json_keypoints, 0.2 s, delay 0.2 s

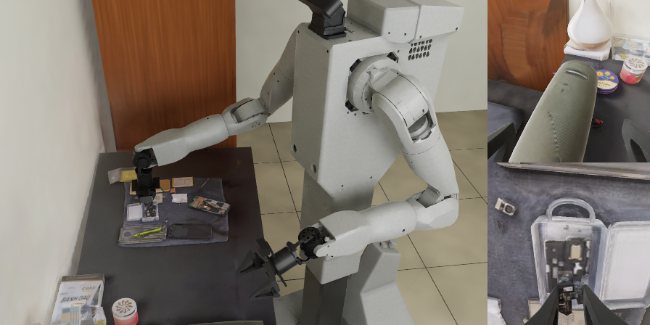R 532 -445 49, -1 1 -100, 97 -25 -2, 20. L 439 246 245, 92 -1 -38, -2 -100 -1, 89. Base. Camera 845 1133 1306, -34 -75 -56, -91 41 0
{"right": {"points": [533.3, -445.5, 169.3, 512.2, -439.7, 49.7, 551.0, -449.8, 49.1]}, "left": {"points": [328.1, 246.9, 290.8, 438.2, 191.1, 244.5, 440.1, 300.2, 245.9]}, "base": [0.0, 0.0, 0.000]}

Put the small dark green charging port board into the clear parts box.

{"right": {"points": [532.2, -453.9, 159.7, 513.6, -449.7, 40.0, 547.4, -459.0, 39.5]}, "left": {"points": [328.1, 246.9, 290.5, 438.2, 191.1, 244.3, 440.1, 300.2, 245.8]}}
